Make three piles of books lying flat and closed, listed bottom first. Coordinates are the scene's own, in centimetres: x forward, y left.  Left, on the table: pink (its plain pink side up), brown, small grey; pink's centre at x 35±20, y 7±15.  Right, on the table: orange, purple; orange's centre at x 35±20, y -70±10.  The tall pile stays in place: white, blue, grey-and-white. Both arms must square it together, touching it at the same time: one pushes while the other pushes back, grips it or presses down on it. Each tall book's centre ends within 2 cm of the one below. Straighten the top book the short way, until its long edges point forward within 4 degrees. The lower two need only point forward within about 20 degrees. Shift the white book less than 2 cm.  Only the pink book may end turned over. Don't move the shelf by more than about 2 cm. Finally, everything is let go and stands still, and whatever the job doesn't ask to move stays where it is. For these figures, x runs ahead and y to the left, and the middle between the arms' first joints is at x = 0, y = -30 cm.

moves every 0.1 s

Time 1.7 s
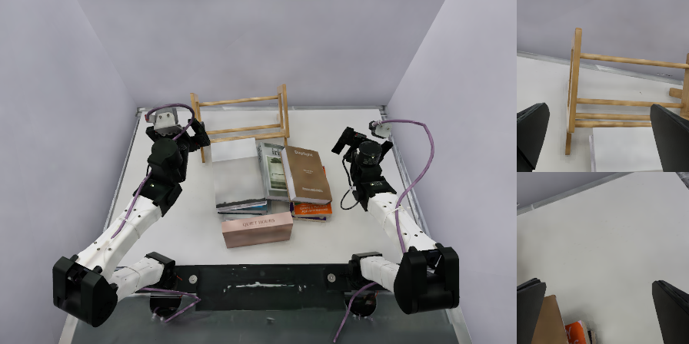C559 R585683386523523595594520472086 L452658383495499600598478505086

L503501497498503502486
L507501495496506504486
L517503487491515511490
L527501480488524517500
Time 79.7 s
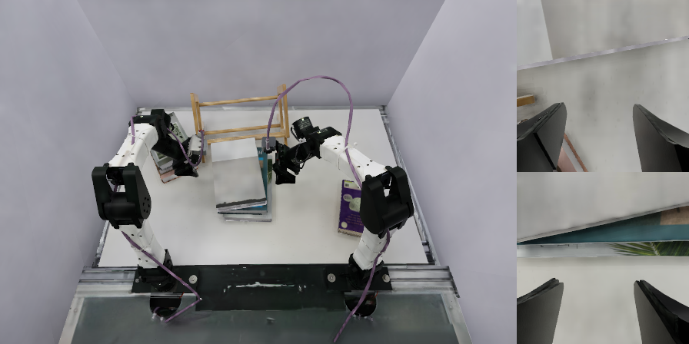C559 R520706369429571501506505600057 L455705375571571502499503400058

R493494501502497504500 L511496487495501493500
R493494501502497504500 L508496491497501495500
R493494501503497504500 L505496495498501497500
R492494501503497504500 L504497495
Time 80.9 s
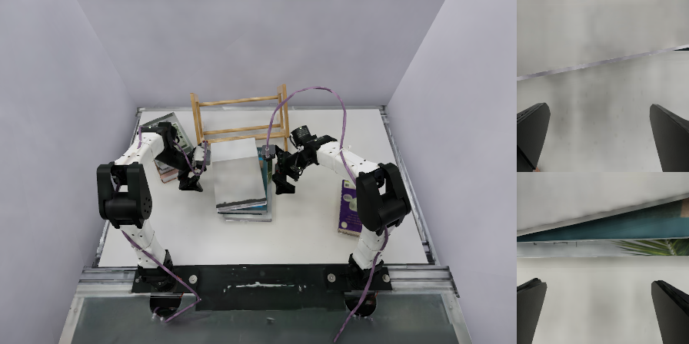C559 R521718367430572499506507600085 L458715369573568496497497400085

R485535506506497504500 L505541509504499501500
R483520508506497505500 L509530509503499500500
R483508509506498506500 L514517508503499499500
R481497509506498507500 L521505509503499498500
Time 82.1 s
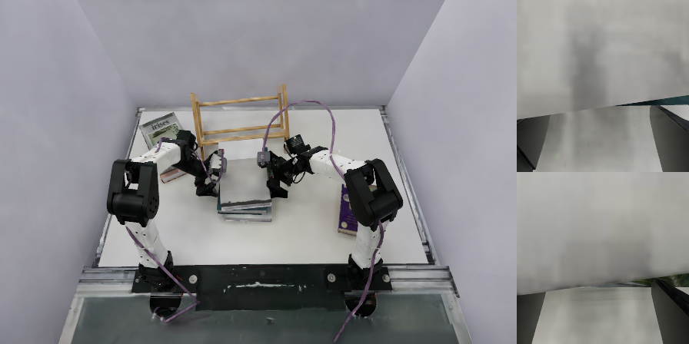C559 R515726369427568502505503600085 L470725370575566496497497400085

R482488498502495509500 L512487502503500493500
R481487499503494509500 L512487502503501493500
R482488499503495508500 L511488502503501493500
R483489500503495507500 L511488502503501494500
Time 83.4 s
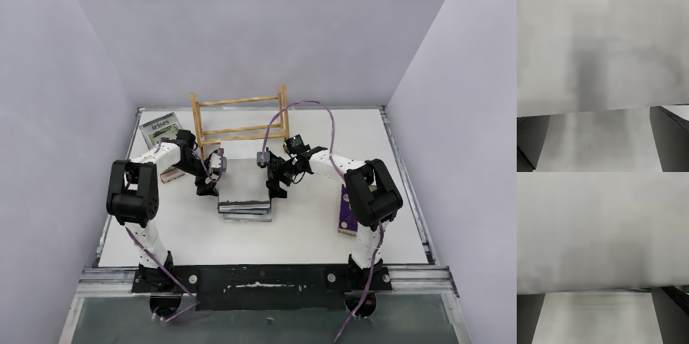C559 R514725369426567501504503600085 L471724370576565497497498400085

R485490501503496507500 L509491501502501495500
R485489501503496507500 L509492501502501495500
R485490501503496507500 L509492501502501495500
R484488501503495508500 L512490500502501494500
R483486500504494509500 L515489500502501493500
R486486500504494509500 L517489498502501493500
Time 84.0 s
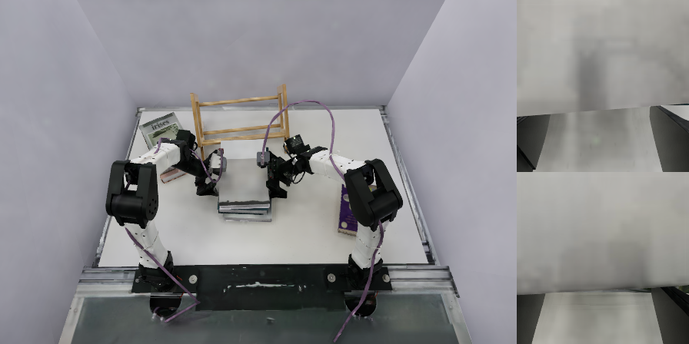C559 R514725369426567501504503600085 L471724370576565497498499400085

R489486499504493509500 L520489497501500493500
R492486498503493509500 L522489496501500493500
R493486497503492509500 L524490495500499494500
R491486496503492507500 L523490495500500496500
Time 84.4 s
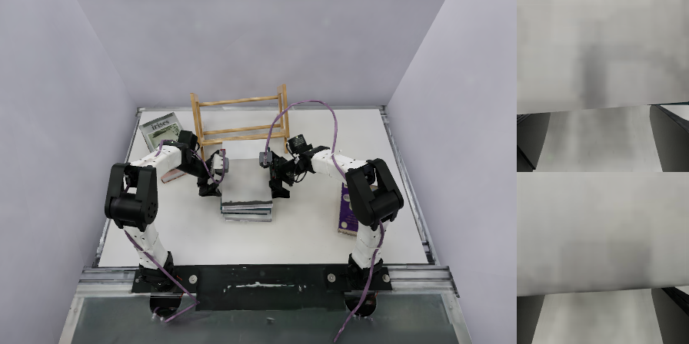C559 R517726369426567500503503600085 L474723369576564499499500400085

R489485496503492505500 L521492496500500498500
R486484497504493502500 L517493498501501502500
R484483499504494499500 L514495499501500505500
R482482502505494498500 L511495501501500507500
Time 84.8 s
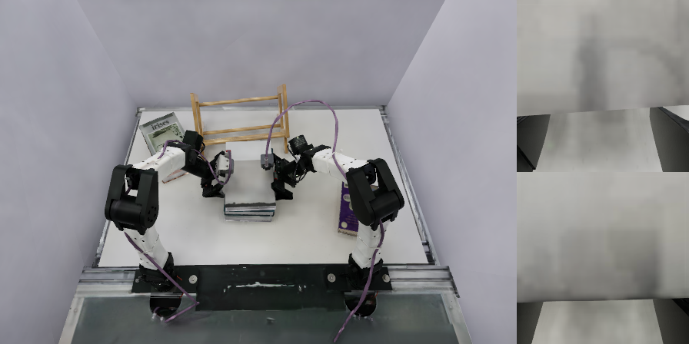C559 R520727367430571497502506600086 L476723368574568499499499400085

R481481504506494497500 L507495503502500508500
R479481506506494501500 L506493505502500505500
R478482507506495504500 L506492506503501502500
R478483507506495506500 L506492506
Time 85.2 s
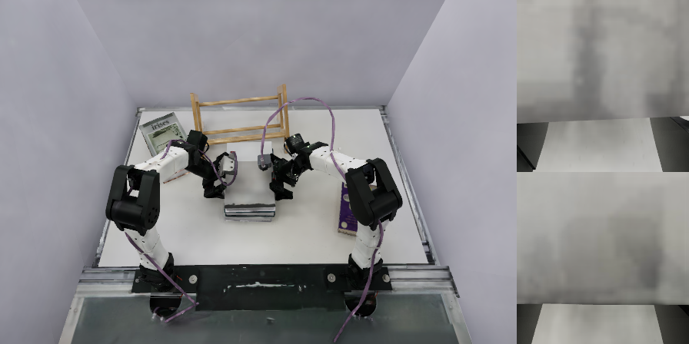C559 R520727366435576496501506600086 L477724367570572498500498400085

R478483507506495507500 L506491506
R477483507506495507500 L506491506
R477483507507495507500 L506492506
R477483507506495507500 L506492506
R477483507506495507500 L506492506
R480484507506495506500 L504492506503501501500
R483485507506496505500 L502493506502500501500
R490489506505497502500 L495496506502499504500
R498492506504498499500 L489499506502498506500
R513487504505501501500 L478496506501498506500
R526481501505503502500 L467494506501498507500
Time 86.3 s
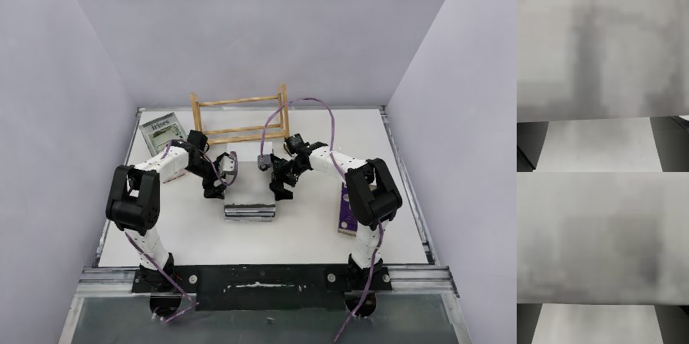C559 R521727366435576497502506600086 L476724366569572497499497400085

R527472483509516509500 L463484495504488502500
R522461466514529516500 L462476484507479497500
R511453454518539522500 L470470468509470492500
R499444463523546526500 L480466465509464487500
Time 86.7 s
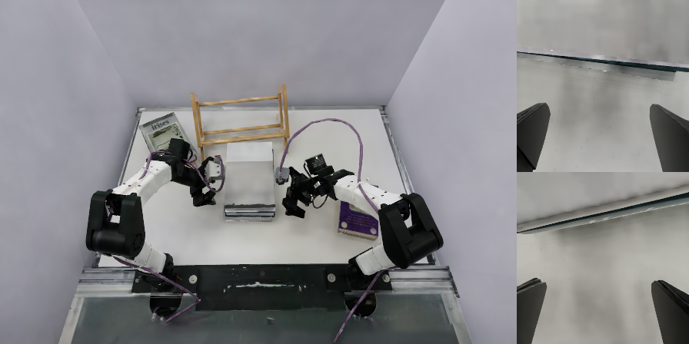C559 R531722349431570518525500597086 L468716356572568513516502401085

R494443474524549529500 L486467470509460484500
R498447477521553530500 L486469475507457483500
R504453481517552529500 L486472481506458484500
R510456485514552528500 L485475485504459485500
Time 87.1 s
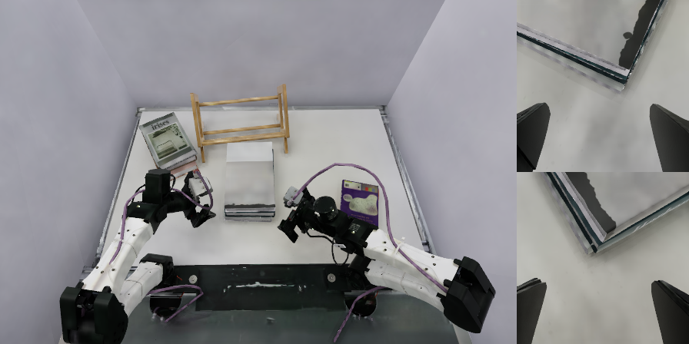C559 R526709332429545554556491582086 L467704342575549543547506412085

R517465494510549524500 L483483493501463489500
R522471500509546520500 L482490496498466491500
R524479505507539515500 L481498504496470495500
R524483510507533512500 L480504508495474498500
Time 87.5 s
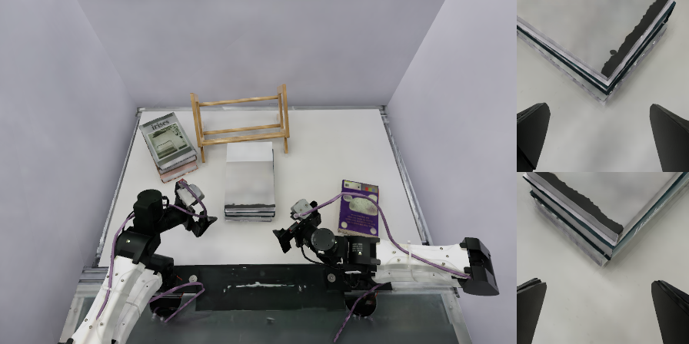C559 R526702326440530574577498563086 L467697335572537559563502422085

R522487514505526509500 L480508512495478501500
R518491513504519506500 L480509515496482503500
R513494510503512504500 L482509515497484504500
R509495508502509503500 L483508515499487505500
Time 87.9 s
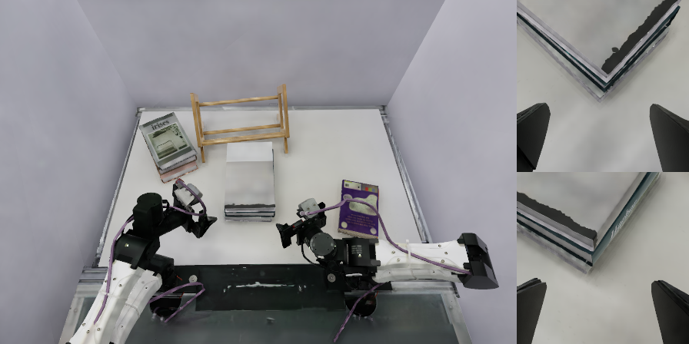C559 R530701328450526583586500551086 L466698334569538562568497427085

R507495506502507502500 L484507515499487505500
R506496505502506502500 L484507515500488505500
R506496505502505501500 L484506515500488505500
R506496505502505501500 L484506515500488505500
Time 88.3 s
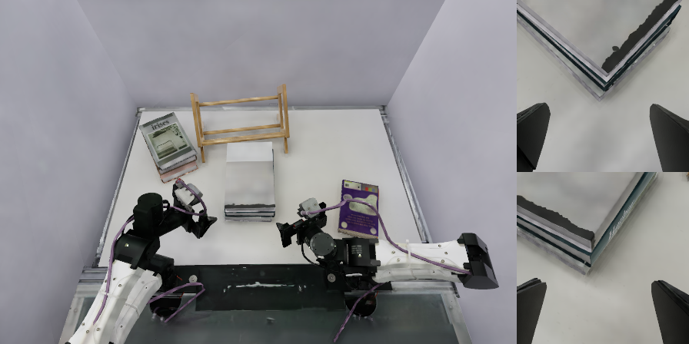C559 R530701329451525584586501550086 L466698334568538562568497427085

R505496505502505501500 L484506515500488505500
R505496505502505501500 L484506516501488505500
R505496505502505501500 L484505516501489505500
R505496504502505501500 L485505515501489505500
R505496504502505501500 L485505515501489505500
R505496504502504501500 L485505515501489505500
R504496503502503501500 L485505515501489505500
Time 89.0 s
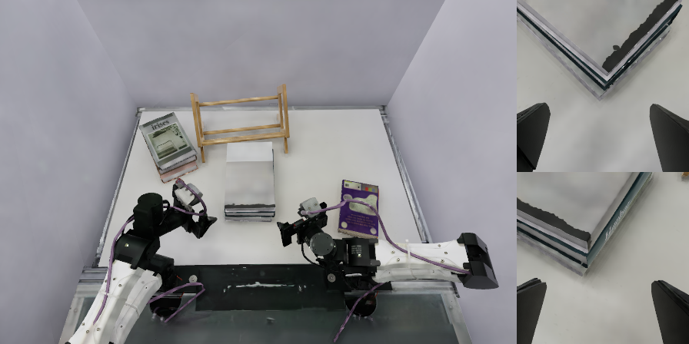C559 R531701329453525585587500549086 L466698334568538562569497427085

R503496503501503501500 L485505515501489505500
R503496503501503501500 L485505515501489505500
R503496503501503501500 L485505515501489505500
R503496503501503501500 L485505515501489505500
R503496503501503501500 L486505515501489505500
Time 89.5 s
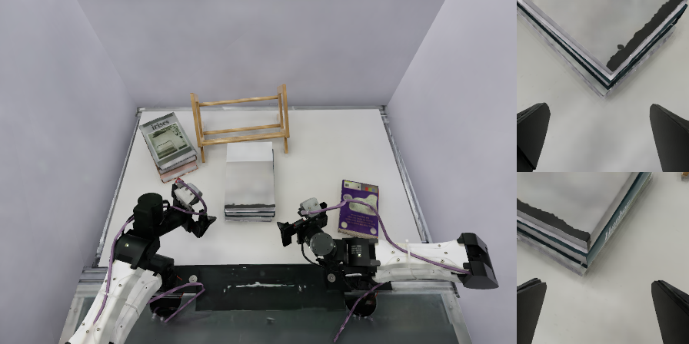C559 R531701329453525585588501548086 L465698335566539564570498429085

R503496502 L488504513501491504500
R502497502 L490503510501493503500
R501497501 L492501509501494502500
R500497500 L494500508502495502500
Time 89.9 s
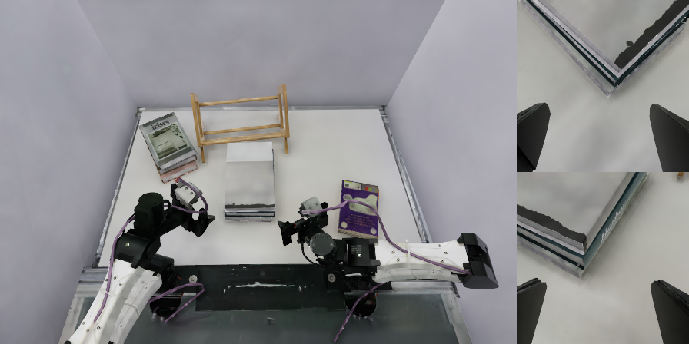C559 R531700330455524586588501547086 L464699336564541566572498431085

R500497500 L494499508502495502500
R500498500 L494499508502496501500
R500498500 L494499508502496501500
R499498500 L495499507502496501500
R499498500 L495499507502497501500
R499498500 L496498507502497501500
R499498500 L496498507502497501500
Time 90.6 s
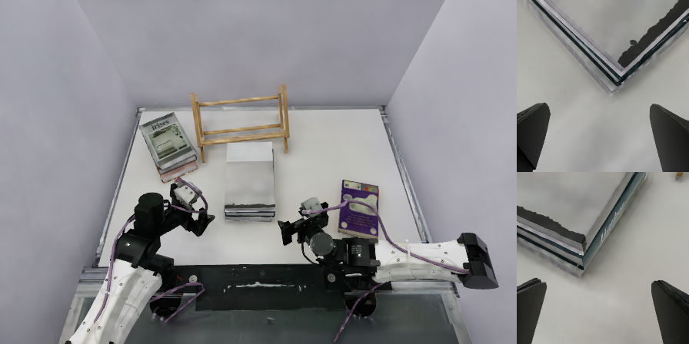C559 R531700330455524586589501546086 L463700336563541566573498432085

R499498500 L496498507502497501500
R499498500 L496498507502497501500
R499497500 L496498507502497501500
R500497500 L496498507502497501500
R500497500 L496498507502497501500
R500497500 L496498506502497501500
R500497500 L496498505502497501500
R500497500 L497499504
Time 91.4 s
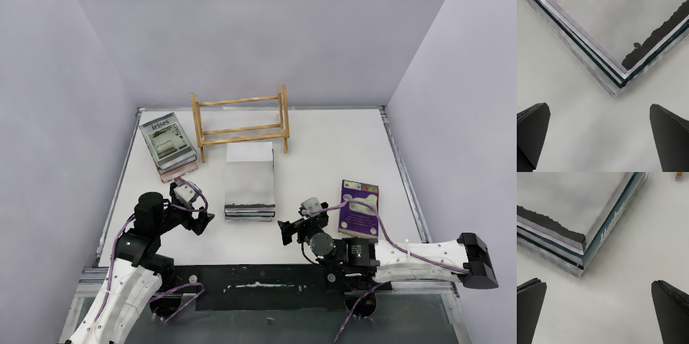C559 R531700330455524586589500546086 L463700337562541567574499433085

R500498500 L497499503
L498499502
L498500502
L498500501
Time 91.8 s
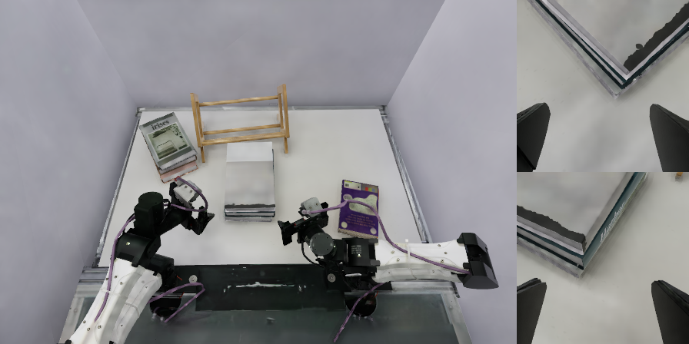C559 R531700330455524586589500546086 L463699338561540568574500433085

done
